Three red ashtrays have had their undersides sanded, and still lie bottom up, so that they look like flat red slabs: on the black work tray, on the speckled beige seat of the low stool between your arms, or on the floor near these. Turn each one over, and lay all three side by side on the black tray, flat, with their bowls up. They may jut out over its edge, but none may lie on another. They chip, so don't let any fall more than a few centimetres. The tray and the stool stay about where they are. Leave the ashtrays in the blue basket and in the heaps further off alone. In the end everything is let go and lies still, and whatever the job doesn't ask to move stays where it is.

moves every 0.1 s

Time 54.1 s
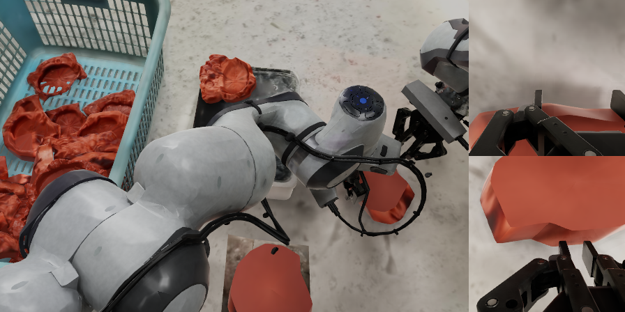C563 R586728366457587475451501587020e584596293 L557736355511599505463500593073e468620284

R478493480499519504500 L498479499501518495500
R478493481499520504500 L499479498501518494500
R478493482499520504500 L500479496501519495500
R478493483499520504500 L501480495501519495500
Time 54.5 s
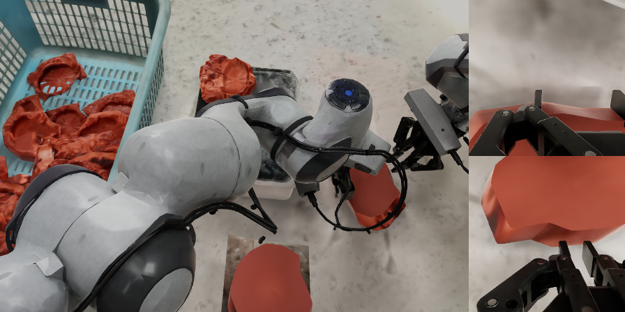C563 R584728361453586483468501595020e583591288 L554736357513599503480500598073e464619286

R478493484499519504500 L502480494501519495500
R478492485500519503500 L502480492500519495500
R480492488500518503500 L502480490500517496500
R482492491500516503500 L501481489499516496500
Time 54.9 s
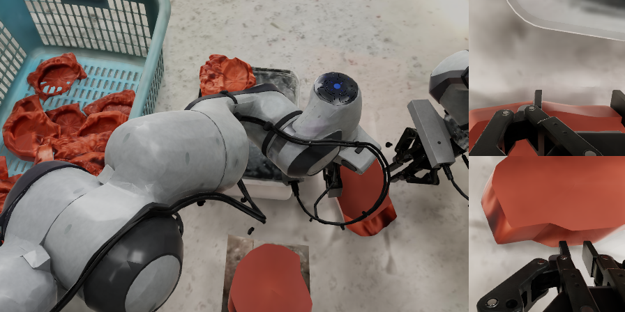C563 R582728356449586491484501599020e583587283 L551736359514599501496499600073e461619288

R483492496501513502500 L502482488499512497500
R485493500501510502500 L503483486499510497500
R487493505501507502500 L504484485498507497500
R488493508501505502500 L505485484498505498500
